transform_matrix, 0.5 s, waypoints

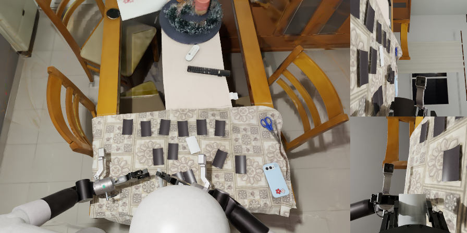R 286 54 101, 45 86 -25, 13 -34 -93, 49. L 289 125 116, 29 -96 0, 0 0 100, 69. Camera 75 1 1243, 38 0 -92, 0 -100 0
right matrix: 0.884 0.129 0.450 0.286 -0.386 -0.343 0.856 0.054 0.265 -0.930 -0.253 0.101; gripper: 0.049
left matrix: 0.958 -0.001 0.288 0.289 0.288 0.002 -0.958 0.125 0.000 1.000 0.002 0.116; gripper: 0.069

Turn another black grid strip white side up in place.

right matrix: 0.849 0.377 0.370 0.273 0.004 -0.705 0.709 0.072 0.528 -0.600 -0.600 0.082; gripper: 0.043
left matrix: 0.879 -0.001 0.477 0.343 0.477 0.000 -0.879 0.191 0.001 1.000 0.000 0.114
